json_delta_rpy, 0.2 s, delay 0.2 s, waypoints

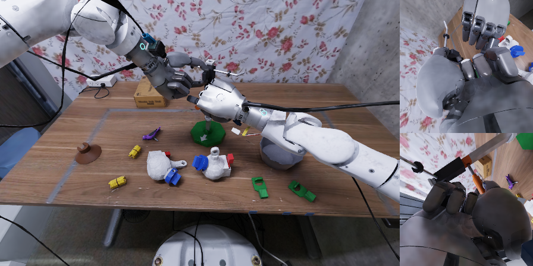R 547 34 200, 74 34 -58, -28 -62 -73, 14, tips -36 -150 232, -37 -174 233, -13 -138 139, 5 -143 129, 24 -148 124. L 586 13 284, 11 -99 -8, -7 7 -100, 22, tips -54 152 224, -54 183 224, -25 148 130, -6 152 122, 12 163 111. Camera 111 24 538, 69 1 -73, 0 -100 -1

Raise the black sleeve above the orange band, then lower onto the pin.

{"right": {"position": {"x": 10.5, "y": -5.8, "z": 0.2}, "rotation": {"roll": 0.3, "pitch": -0.3, "yaw": -0.6}, "grip": 0.00, "thumb": {"thumb_x": -0.3, "thumb_y": 0.5, "thumb_z": 0.3}, "index": {"index_x": 0.1, "index_y": 0.3, "index_z": -0.1}}, "left": {"position": {"x": 0.0, "y": -0.2, "z": 0.4}, "rotation": {"roll": 0.1, "pitch": 0.0, "yaw": 0.5}, "grip": 0.00, "thumb": {"thumb_x": 0.0, "thumb_y": -0.2, "thumb_z": 0.1}, "index": {"index_x": 0.0, "index_y": -0.1, "index_z": 0.0}}}
